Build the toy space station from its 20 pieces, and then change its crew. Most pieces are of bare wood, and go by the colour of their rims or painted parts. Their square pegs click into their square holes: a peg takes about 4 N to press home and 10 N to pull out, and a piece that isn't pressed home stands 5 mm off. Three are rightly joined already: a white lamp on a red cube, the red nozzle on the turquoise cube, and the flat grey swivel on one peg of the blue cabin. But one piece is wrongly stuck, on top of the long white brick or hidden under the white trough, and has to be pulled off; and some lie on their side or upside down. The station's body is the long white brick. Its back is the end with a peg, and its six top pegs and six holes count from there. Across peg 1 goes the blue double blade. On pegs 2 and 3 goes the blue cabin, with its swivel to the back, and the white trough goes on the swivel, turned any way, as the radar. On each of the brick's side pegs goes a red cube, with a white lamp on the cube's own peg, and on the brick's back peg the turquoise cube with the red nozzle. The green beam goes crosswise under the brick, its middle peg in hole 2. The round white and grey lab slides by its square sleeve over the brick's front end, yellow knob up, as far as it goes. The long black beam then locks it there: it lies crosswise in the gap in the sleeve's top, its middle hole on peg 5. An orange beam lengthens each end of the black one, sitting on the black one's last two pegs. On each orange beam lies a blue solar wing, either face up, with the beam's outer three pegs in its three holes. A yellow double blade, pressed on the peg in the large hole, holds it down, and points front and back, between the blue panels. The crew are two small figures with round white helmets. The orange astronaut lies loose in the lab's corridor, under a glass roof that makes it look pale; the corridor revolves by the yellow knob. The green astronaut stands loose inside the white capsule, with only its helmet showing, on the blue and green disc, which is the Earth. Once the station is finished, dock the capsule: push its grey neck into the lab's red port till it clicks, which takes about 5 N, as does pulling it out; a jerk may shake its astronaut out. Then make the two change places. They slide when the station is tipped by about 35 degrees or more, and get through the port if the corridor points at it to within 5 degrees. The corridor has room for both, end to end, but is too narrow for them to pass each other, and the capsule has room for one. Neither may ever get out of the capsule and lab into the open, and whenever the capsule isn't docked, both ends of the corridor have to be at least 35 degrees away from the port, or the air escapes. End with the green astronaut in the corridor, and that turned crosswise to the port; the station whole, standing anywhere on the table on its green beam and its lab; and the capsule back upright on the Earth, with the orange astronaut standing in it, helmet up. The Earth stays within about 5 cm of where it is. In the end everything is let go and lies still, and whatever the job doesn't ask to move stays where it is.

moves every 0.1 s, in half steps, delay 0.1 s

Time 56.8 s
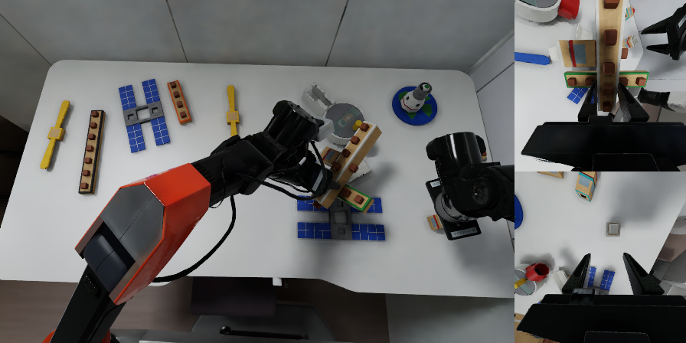C571 R596646277539592508519500402053 L541642293578563496552432449031

R537520491501504482500 L520506497473482494490
R535520487501504484500 L516502497482490495490
R522512492499502490500 L510502497492496497490
R510506493 L506500498
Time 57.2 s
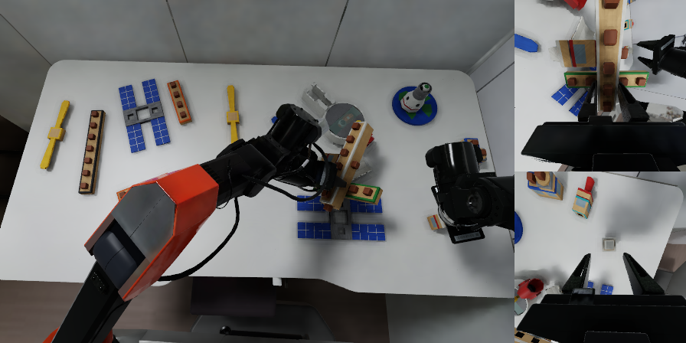C571 R602649276548587508517500401053 L543643293580560495555424465031

R504502498 L504498498
R504502498 L504496498
R504502498 L504494498
R504502498 L504494498
L504496498
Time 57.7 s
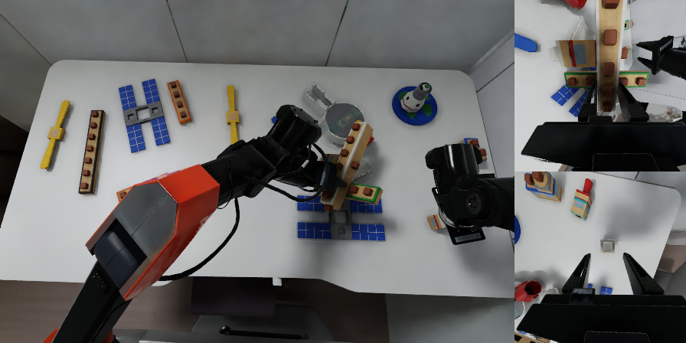C571 R602649276549587508517499401053 L543643293580560495554424464031

L504496500
L502496500
hold
hold
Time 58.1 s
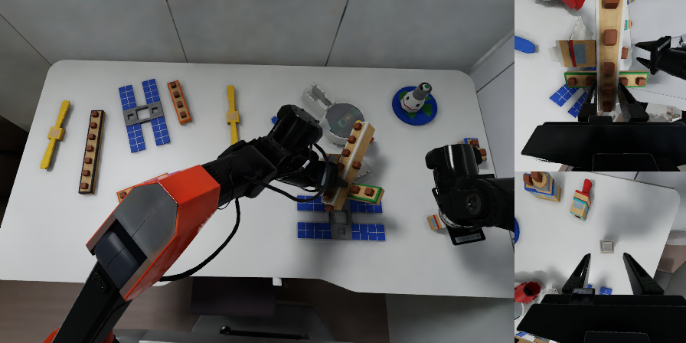C571 R602649276549587508517499401053 L544643293580559495554424464031

hold
R504514500
R508528499
R512540497
R514544497
R512540497
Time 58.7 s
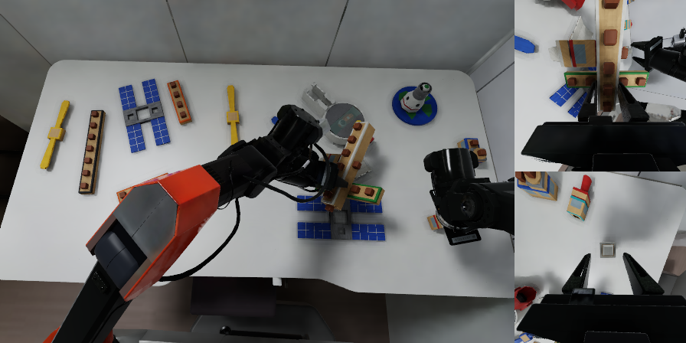C571 R605656276549587508517500401053 L544643293580559495554424464031

R508534497
R506524500
R504518500
R502512500
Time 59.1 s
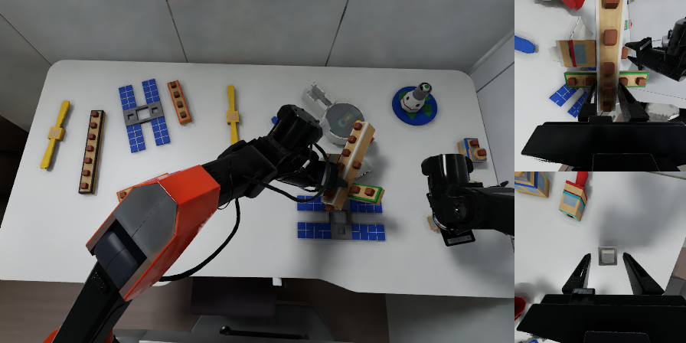C571 R606661276550586508517499401053 L544643293580559495554424464031

R500508500
R500504500500500500460
R500502500500500502460
R498502500500500502461
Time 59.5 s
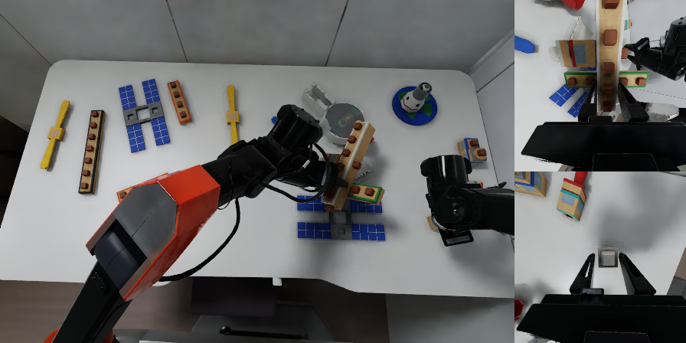C571 R607662276550586508517499401031 L544643293580559495554424464031

R500500500502502500471
R498500500502500500471
R498500500500500502471
hold
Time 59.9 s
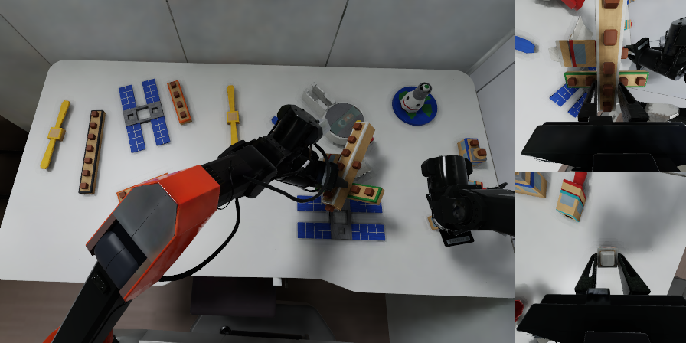C571 R607662276550586508517500401030 L544643293580559495554424464031

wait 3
R500478502
R500454504502500500490
R490426525513508507490
R475412544519516519490
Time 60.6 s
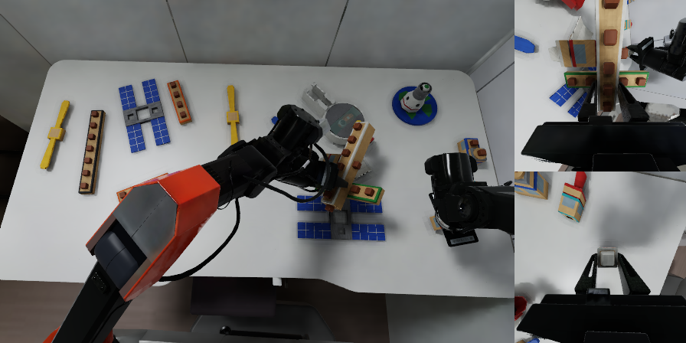C571 R605655277547588507514500401030 L544643293580559495554424464031

R442402562526526532490
R417398572527532542490
R395402568523532544490
R386406558519532545490
